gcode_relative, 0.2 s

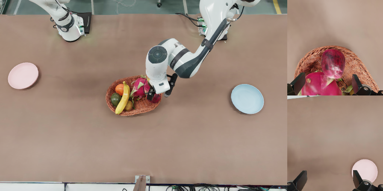R 539 -586 481, 12 -2 -99, -10 -99 1, 85. L 521 69 172, 0 0 -100, 93 -36 0, 85. Camera 868 28 1050, -34 -2 -94, -1 100 -2

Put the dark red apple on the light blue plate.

T1 G91 G1 X0.1 Y7.4 Z-4.4 A0.0 B0.0 C-0.4 S60.3
T2 G91 G1 X1.0 Y-2.4 Z-10.8
